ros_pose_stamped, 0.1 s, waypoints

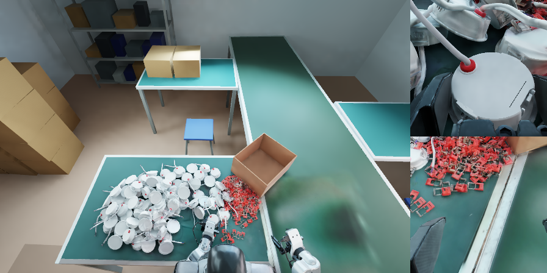R 170 -271 158, 72 31 -62, 38 -92 -1, 80. L 258 36 18, 89 -28 -36, -30 -95 0, 64. Camera -41 54 1085, 65 4 -76, 4 -100 -1
right_pose: {position: {x: 0.1696, y: -0.2709, z: 0.1584}, orientation: {x: -0.883, y: -0.172, z: -0.427, w: 0.091}}
right_gripper: {position: 0.0800}
left_pose: {position: {x: 0.2584, y: 0.0364, z: 0.0177}, orientation: {x: 0.815, y: -0.124, z: 0.560, w: 0.087}}
left_gripper: {position: 0.0638}

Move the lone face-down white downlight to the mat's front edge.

right_pose: {position: {x: 0.1696, y: -0.2710, z: 0.1584}, orientation: {x: -0.883, y: -0.172, z: -0.427, w: 0.091}}
left_pose: {position: {x: 0.2483, y: 0.0414, z: 0.0335}, orientation: {x: 0.809, y: -0.129, z: 0.564, w: 0.099}}
left_gripper: {position: 0.0504}
